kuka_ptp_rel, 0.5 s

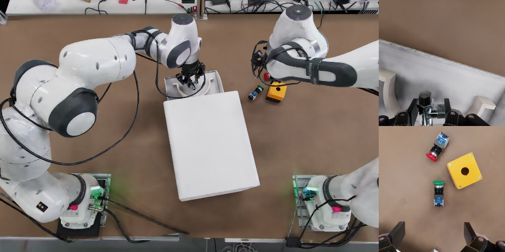R joints 48 3 -19 -127 -1 132 75, 465 -262 202, 0 0 -100, -70 -71 0, 84. L joints -36 34 -6 -93 -8 126 -66, 481 41 125, -12 -7 -99, 48 -88 1, 37. Camera -43 38 1056, 32 2 -95, 0 -100 -2

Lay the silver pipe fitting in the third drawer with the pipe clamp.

L: PTP_REL {A1 0.10, A2 0.05, A3 -0.06, A4 0.01, A5 -0.03, A6 -0.06, A7 0.07}
L: GRIP(0.3)
